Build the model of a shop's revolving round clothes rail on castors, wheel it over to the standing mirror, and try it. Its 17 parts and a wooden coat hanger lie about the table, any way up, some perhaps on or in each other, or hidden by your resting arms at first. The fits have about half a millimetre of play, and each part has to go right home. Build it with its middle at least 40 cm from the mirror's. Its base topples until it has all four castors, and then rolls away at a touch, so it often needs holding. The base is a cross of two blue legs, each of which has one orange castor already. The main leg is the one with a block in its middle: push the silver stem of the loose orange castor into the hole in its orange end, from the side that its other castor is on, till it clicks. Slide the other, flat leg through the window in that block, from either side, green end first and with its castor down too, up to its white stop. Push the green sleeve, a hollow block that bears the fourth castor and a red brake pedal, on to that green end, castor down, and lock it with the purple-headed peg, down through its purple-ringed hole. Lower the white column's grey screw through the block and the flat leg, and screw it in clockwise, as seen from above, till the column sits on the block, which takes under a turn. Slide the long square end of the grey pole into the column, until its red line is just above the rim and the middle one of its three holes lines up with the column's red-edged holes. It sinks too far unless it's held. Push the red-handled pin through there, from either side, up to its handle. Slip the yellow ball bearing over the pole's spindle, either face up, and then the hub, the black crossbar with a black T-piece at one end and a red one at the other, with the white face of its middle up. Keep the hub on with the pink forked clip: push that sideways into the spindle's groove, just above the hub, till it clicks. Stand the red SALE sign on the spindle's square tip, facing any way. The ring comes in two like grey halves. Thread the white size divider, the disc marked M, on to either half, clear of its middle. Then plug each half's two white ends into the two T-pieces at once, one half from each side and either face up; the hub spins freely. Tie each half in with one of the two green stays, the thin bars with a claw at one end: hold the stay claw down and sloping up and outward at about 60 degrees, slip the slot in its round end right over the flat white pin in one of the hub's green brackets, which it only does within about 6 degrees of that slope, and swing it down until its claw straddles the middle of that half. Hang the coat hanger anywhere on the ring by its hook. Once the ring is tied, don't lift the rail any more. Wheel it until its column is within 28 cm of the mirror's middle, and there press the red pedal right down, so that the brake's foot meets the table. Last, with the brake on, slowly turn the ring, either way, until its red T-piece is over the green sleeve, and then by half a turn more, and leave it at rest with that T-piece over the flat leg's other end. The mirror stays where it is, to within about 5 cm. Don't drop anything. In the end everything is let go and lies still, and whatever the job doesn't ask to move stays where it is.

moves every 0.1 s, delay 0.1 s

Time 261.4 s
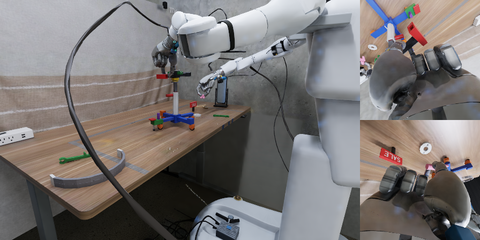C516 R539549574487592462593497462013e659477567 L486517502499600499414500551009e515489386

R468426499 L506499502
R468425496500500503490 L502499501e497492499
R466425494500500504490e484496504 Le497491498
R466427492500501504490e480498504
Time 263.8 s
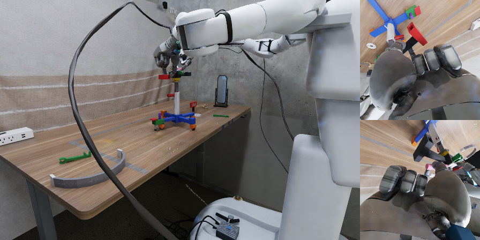C516 R502508535480588458587496451013e635479569 L488518502500600500412500548009e514485386

R499497498
R499497498
R499497498
R499497498
R499497498
R499497498
R499497499
R499497499
R499497499
R499498500
R499498500
R499498500
R499498500
R499498500
R499498500
R500498501
R500498501
hold
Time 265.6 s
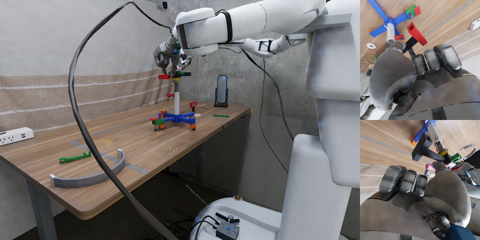C516 R502508534480588458587496451013e635479569 L488518503499600500412500548009e514484386

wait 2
R499499500502500501490
R498500499503500501490
R499501498
R499502496502499500490
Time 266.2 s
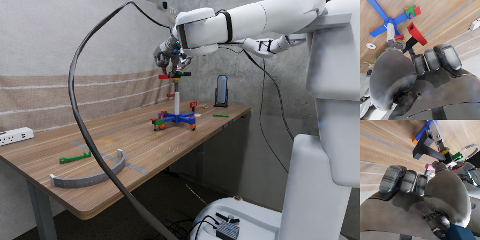C516 R502507534479589460587499451013e635479569 L488518503499600500412500548009e514484386

R499502496
R500503495
R500503497
R500502498
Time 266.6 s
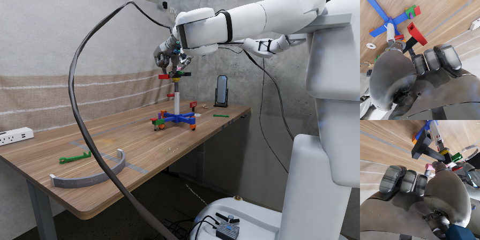C516 R501508533479590461587500451013e634479569 L488518503499600500412500548009e514484386

R500502499
R500502499
R500502499
R500502499
R500502499
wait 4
R500501497
R499500495
R499500494
R498499493
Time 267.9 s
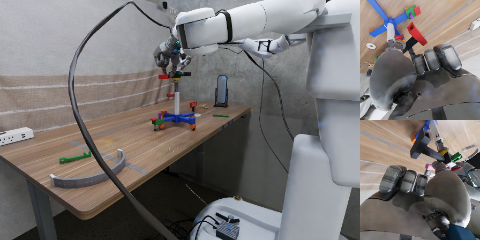C516 R501508532479590461587500451013e633479569 L488518503499600500412500548009e514484386

R498499492
R498499490
R498499489
R498499487 L502500501
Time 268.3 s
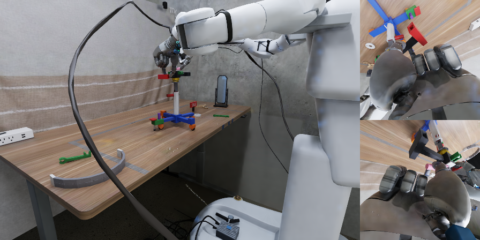C516 R500508532478590462587500450013e632480569 L487518502499600500412499547009e514484386

R500500500500500500490 L503500502
R500500500 L504500502
L504500502
L504500502
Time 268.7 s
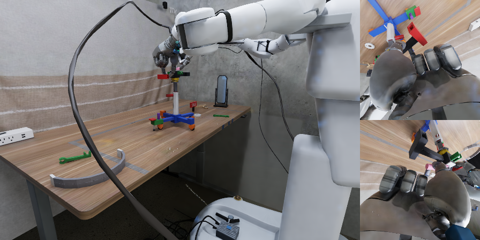C516 R499508531478590462586500450013e631480569 L487518502499600500412499547009e514484386

L504500502
R502499499 L504500502
R503499500 L504500502
R505499501 L504500502
R505498502 L503500502
R503498501
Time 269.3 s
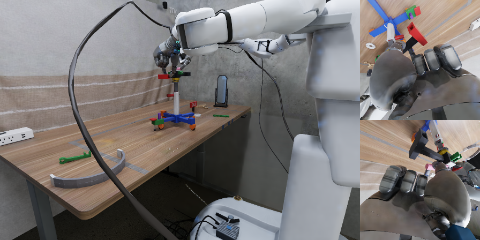C516 R500508532479590462586500450013e632479569 L488517502499600500412500548009e514484386

R502499500
hold
hold
hold
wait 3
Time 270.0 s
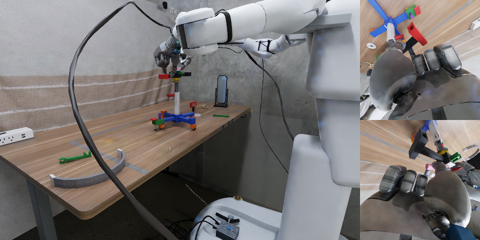C516 R501508532479590462587499450013e633479569 L488517503499600500412500548009e513484386

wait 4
R501499500
R501499499
R500499498
R499499497
R498500495
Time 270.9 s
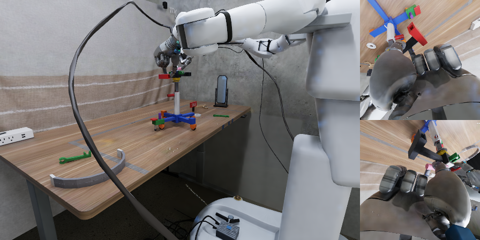C516 R502508531479590462586499450013e633479569 L488517503499600500412500548009e513484386

R497499493
R497499492
R497499491
R497499489
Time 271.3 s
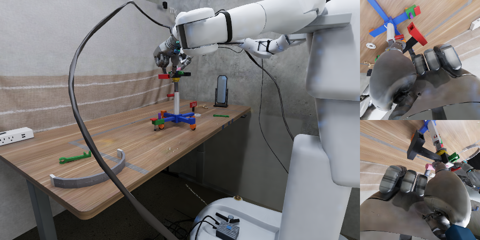C516 R501508531478590462586499449013e632480569 L488517503499600500412499548009e513484386

R497499487
R497499486 L502500501
R500500500500500500490 L503500501
R500500500 L504500502
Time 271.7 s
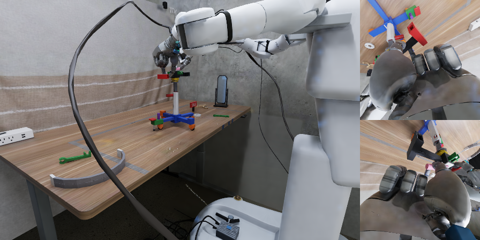C516 R500508530478590463585499448013e631480569 L487517502499600500412499547009e514484386

L504500502
L503500501
L503500501
R500500498 L504500502
R501500498 L504500502
R501500497 L503500501
R501500496 L503500501
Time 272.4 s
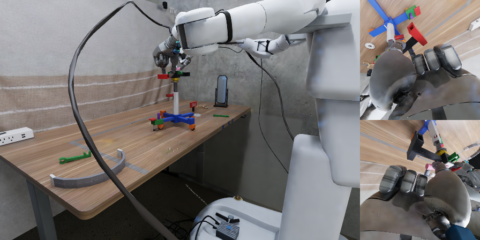C516 R500508530478590463585499448013e631480569 L487517502499600500412499547009e514484386

R501500494 L503500501
R500500492 L503500502
R499500490 L503500501
R499500489 L503500501
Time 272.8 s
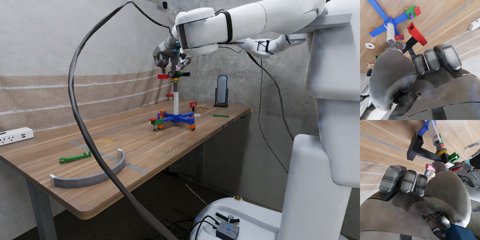C516 R500508530478590463585499447013e631480569 L487517502499600500412499547009e514484386

R499500487 L504500502
R498500486 L504500502
R500500500500500500490 L505500503
R500500500 L506500503
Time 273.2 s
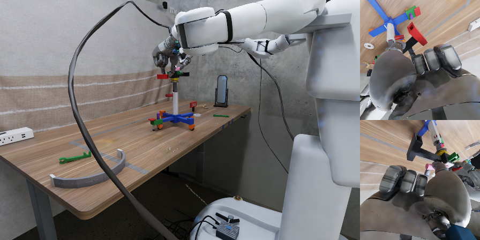C516 R500508530477590464584500446013e630480568 L486517502499600500412499547009e514484385

L506500503
L505500503
L505500503
R500501500498498496490 L505500503
R501502501497496493490 L505500503
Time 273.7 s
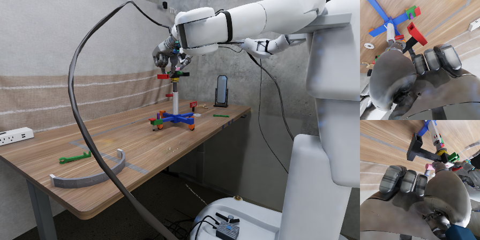C516 R500508530479590463585498447013e630479568 L487517502499600500412499547009e514484386

R501502503497496492490 L504500502
R501503505496496491490
R500502504498498494490
R499501504
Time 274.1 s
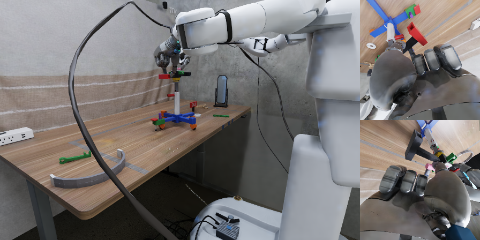C516 R501508530491590458587487453013e627477569 L488517503500600500412500548009e513484386

R499501503
R500501503
R500501503
R500501503
R500501503
R500501503
R500501503
R500501503
R499501502
R499501502
R500501502
R500501502
R500501502
R500500500500500502490
R501500497501500504490
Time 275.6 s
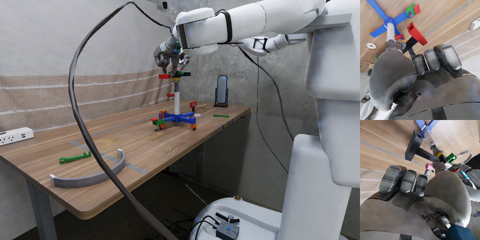C516 R501508530492590458587486453013e626477568 L488517503499600500412500548009e513484386

R502500494501500504490
R502499491501500504490
R502499492
R501499494
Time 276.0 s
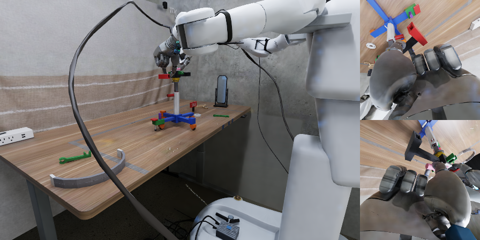C516 R501508529486591460587492451013e628478569 L488517503499600500412499548009e513484386

R501499495
R501499495
R501499495
R501499495
R501499495
R501499495
R501499496
R501499496
R500499496
R500499497
R500499497
R500499497
R500499497
R500500497
R500500497
R500500497
R500499498
R500499498
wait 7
R499500499
R498501499
R497501498
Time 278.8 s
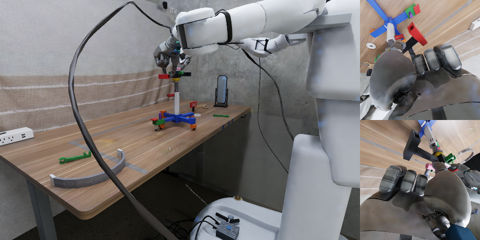C516 R501508528486590459587492452013e628478569 L488517503499600500412500548009e513484386

R497501498
R497501498
R497501498
R497501497
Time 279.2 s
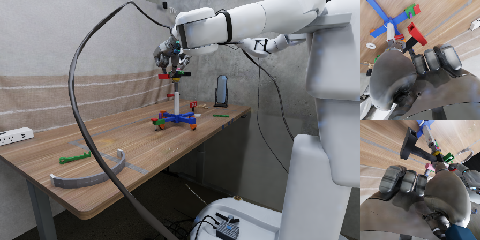C516 R500508527486590459588492452013e627478568 L488517503499600500412500548009e513484386

R497501496
R498501497
R499501497 L503500501
R500501497 L503500501
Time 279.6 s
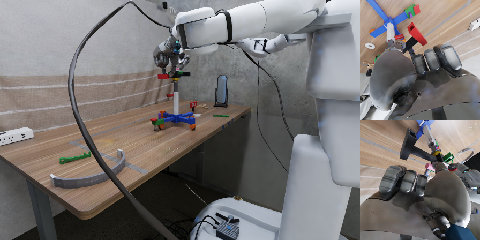C516 R499508526486590459587492452013e626478568 L487517502499600500412500547009e514484386

R500501497 L503500501
R500501498 L503500501
R499501498 L503500501
R499501498 L503500502
R499501498 L503500502
R500501498 L503500502
R499500498 L501500501
L500500500
R499500498500500500521 L500500500500501500523
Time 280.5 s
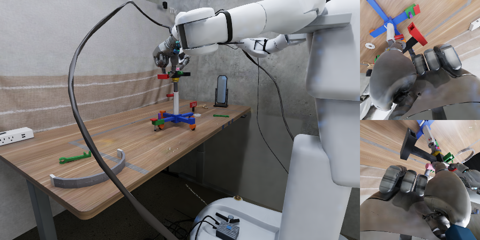C516 R499508526486590459587492452013e626478568 L487517502499600500412500547009e514484386

R500500499500500500521 L501500501500500500523
R500500500500500500514 L501500501500500500513
R499501506
R499501506
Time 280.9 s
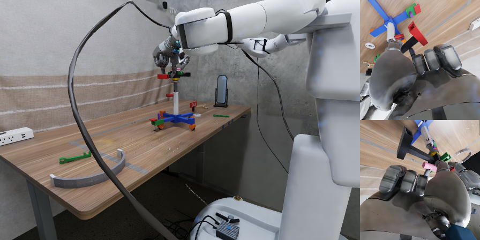C516 R500508524487590459588491453028e625478568 L487517502499600500412499548026e514484386

R499502507
R499502507
R499502507
R499502507
R499502507
R499502506
R499501505
R500501503
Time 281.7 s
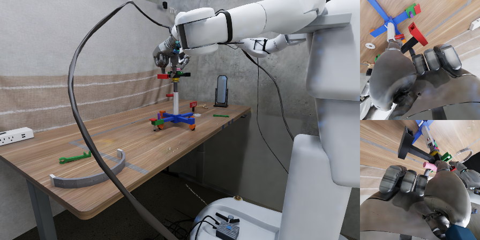C516 R499508525486590459588492452028e626478568 L487517502499600500412500548026e514484386

hold
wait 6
R501488505 L500486500
R503476510 L500472500
R504464519503500500500 L497463497
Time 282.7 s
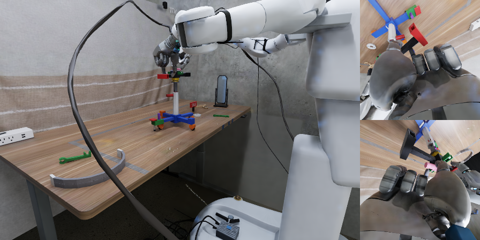C516 R500505527487590459587490452028e626476569 L488514502500600498412501548026e513482385

R506461525505500499500 L495464493
R508466535508501498500 L490473478
R510472544510502497500 L487480467e509483465
R513488551513502495500 L482492453e520486449
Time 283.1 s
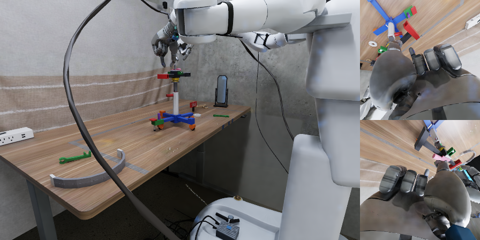C516 R504495537490594467587492451028e628469570 L486504496500600499413501548026e514477380

R514500555514502494500 L480500444
R515518553513502493500 L478510438
R515528551513501493500 L478515437500500500500
R515539545511501493500 L479521437
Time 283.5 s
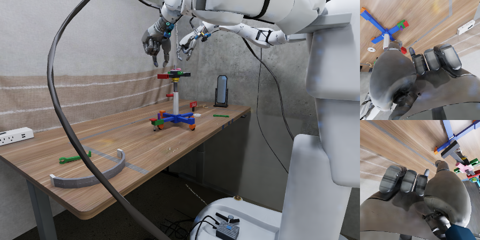C516 R509497559498599486585495448028e632465571 L479505474500600501413500549026e525471359

R514545542510502494500 L477524435
R513552538509501494500 L480532430e543565474
R513556534508501494500 L475539414e549581474
R512558532508501495500 L469548396e557584473
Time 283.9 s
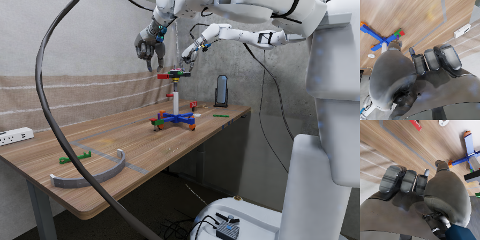C516 R514514576505600502584497446028e636468571 L474510463499600500415499553026e535474350

R512559530507501495500 L462557378500494498500e561573473
R512560526506501495500 L462564374499492497500e558555475
R511559525506501495500e499522497 L470562389499493497500e544533482
R509557520505501495500e497523496 L480550423500496498500
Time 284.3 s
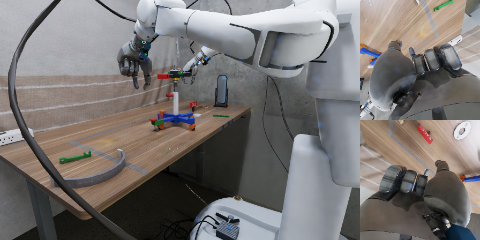C516 R518535589510599514583499444028e637474570 L464528430499600500415499552026e549495344

R507555515503501496500 L483540443
R506551511503500497500 L484543445
R506550511503500497500 L484545446
R504531504 L486547449
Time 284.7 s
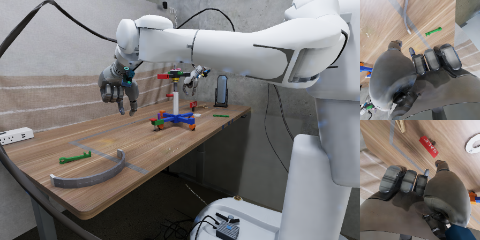C516 R520555597514597520582500443028e636481569 L456545406499600500414499551026e554499342

R502513499 L486548452
R498501498 L487546457
R498499498 L488545461500499498500
R498499498 L493527478
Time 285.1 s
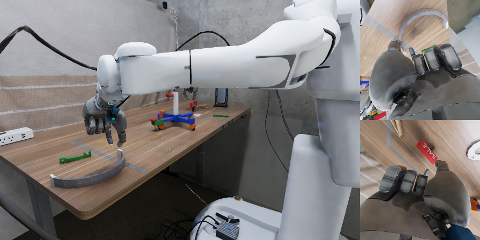C516 R521561597516597521582499443028e635483568 L451564388499600500414499551026e550499345

R498499499 L496507493
R498499499 L497498501
R498499498
R498499498
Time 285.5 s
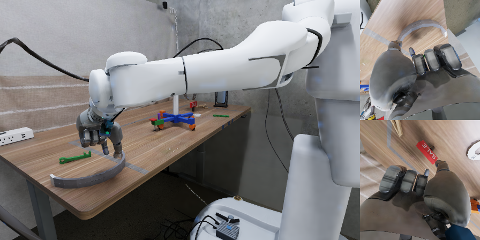C516 R521561598516597521582499443028e635483568 L450568384501600500414500550026e546499348

R498499498
R498499498
R498499498
R498499499
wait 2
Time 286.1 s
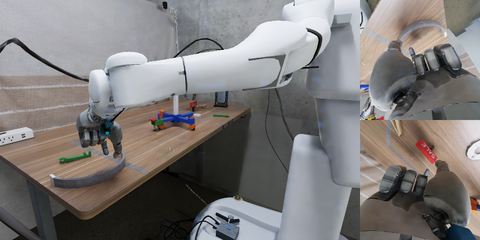C516 R521561597516597521582499443028e635484568 L450568384500600500413500550026e546499348

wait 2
R501510503 L500511500
R501519505499501500500 L500519500
R504519503 L502517501
R504518501 L500513501501501500500
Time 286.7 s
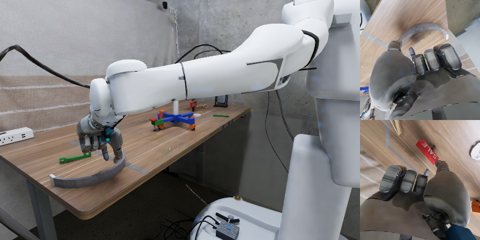C516 R521565599515597520582499443028e634485568 L450574384501600500413501550026e545500350

R503516502 L499512501
R504516502 L500512501
R504513501 L500508501
R503511500 L500507500
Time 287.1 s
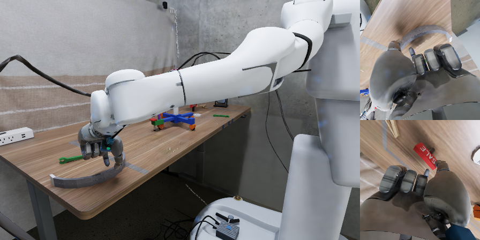C516 R521569600515597520582499443028e633486567 L450578384500600501414500551026e543501352

R502510500 L500507501
R503511500 L500508501
R503511500 L500508501
R503510500 L500507500
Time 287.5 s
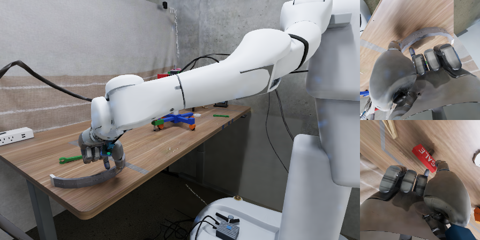C516 R522572600515597520582499443028e633487567 L450581384500600501414500551026e542502353

R503507499 L500503501
R502504499 L500501501
R502503499500501499470 L500500500500500500473
R501502499500501499470 L500500500500500500473
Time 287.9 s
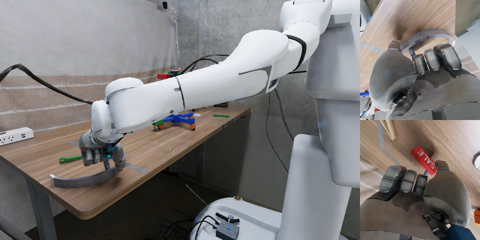C516 R522573601516597520582499442019e633488567 L450582384500600501414500551016e542502353

R501502499500500499493
R501502499500499500493
R501502499500500500493
R502502500
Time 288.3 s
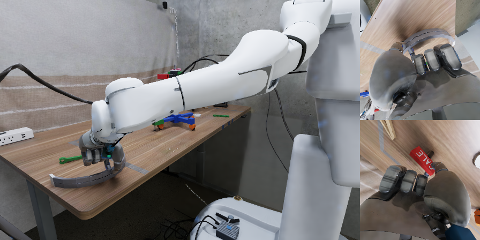C516 R522573600516597520582499442010e633488567 L450582384500600501414500551006e542502353

R503503500
R503503499
R502503499
R502502500
R503502500
R503502500
R502503500
R503503501
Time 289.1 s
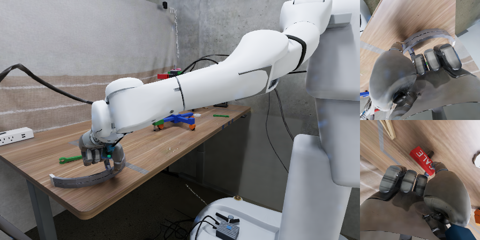C516 R522573600516597520582499442010e633487567 L450582384500600501414500551006e542502352

R503502501
R502502500
R502503500
R503502500
R502502500
R502502500
R503503500
R503503500
R502502500
R502502500
R502502501
R502502500
R502502500
R502502500
R502502500
R502502500
R501486498 L502487502
R500470496500499500493 L503474503500501500498
R494452492500496501493 L509465507500504501498
R492443489500494502493 L516465511500505501498
R490437481501492502493 L527466519500507501498
